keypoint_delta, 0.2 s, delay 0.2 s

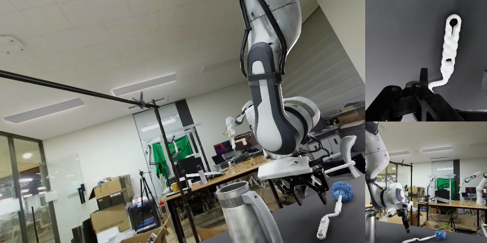R 333 231 606, 21 96 19, -66 0 75, 59. Camera 323, 7 -21 98, 95 32 0

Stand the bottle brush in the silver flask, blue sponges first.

R500499504505500499499500506
